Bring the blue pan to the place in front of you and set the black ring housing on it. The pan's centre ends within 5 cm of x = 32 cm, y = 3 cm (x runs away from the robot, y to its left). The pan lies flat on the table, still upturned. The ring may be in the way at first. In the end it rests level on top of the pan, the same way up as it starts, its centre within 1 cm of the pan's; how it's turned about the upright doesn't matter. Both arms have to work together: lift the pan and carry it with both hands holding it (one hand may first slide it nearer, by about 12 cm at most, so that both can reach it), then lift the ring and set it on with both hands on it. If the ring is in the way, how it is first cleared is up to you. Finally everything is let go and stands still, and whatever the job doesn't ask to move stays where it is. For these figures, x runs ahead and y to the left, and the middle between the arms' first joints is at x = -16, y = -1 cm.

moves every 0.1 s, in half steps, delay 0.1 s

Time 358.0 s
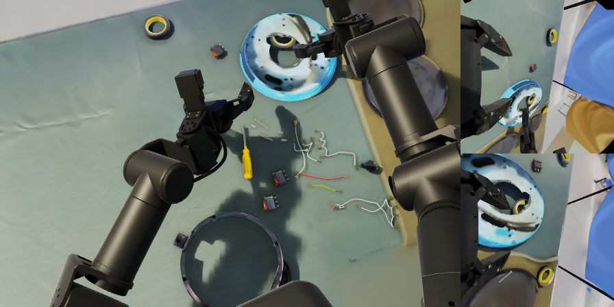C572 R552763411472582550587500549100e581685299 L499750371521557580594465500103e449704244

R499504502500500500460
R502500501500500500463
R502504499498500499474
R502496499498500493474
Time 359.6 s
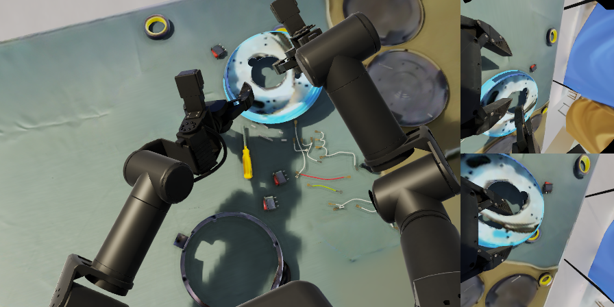C572 R540753393494588547584479550079e575692295 L499750371521557580594465500103e449704244

R485498481
R487500486
R489500488e504500499
R493498490e508498502
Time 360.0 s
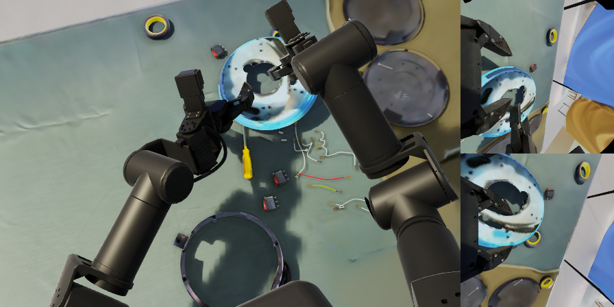C572 R537754388494588546584480550079e574694293 L499750371521557580594465500103e449704244

R498496493
R495498490
R493500490
R495498494
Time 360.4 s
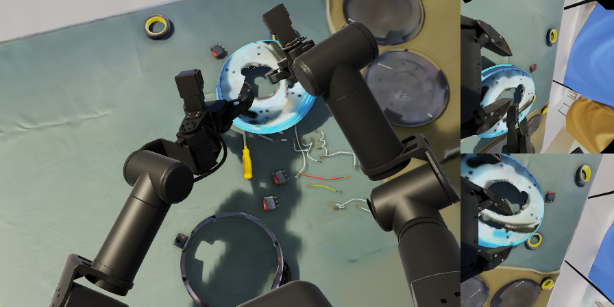C572 R536753387494588547584479550079e575695293 L499750371521557580594465500103e449704244

hold
hold
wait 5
L500510508
L499520516
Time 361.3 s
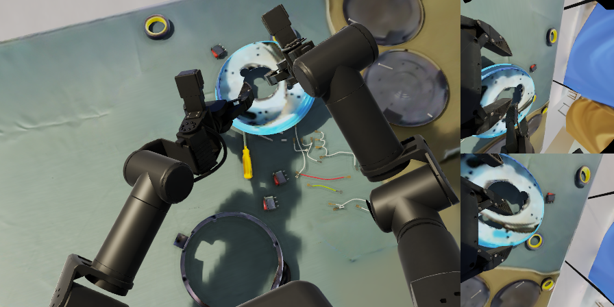C572 R536753386494588547584480550079e575695292 L499751371521556580594465500103e450704245

L506534529
L514544537e526466545
L510530524e511470534
L502518515499500504493
